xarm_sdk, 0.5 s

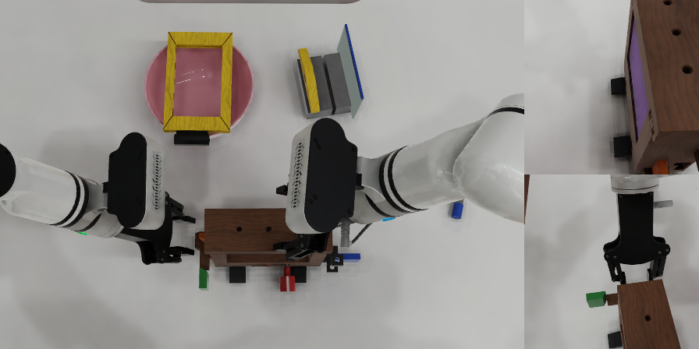R 329 -23 174, 3 48 -88, 100 -6 0, 59. L 329 108 61, -1 -50 -87, -100 1 1, 34. Camera 165 5 950, 27 0 -96, 0 -100 0
right.set_servo_cartesian([328.9, -22.9, 174.2, -179.9, -28.6, 86.5])
right.set_gripper_position(809)
left.set_servo_cartesian([329.4, 108.3, 61.3, 179.6, -29.7, -90.4])
left.set_gripper_position(471)

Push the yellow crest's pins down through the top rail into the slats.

right.set_servo_cartesian([389.6, -45.8, 222.4, -190.6, -32.5, 61.2])
right.set_gripper_position(391)
left.set_servo_cartesian([327.4, 108.3, 61.9, 179.4, -29.8, -90.1])
left.set_gripper_position(485)
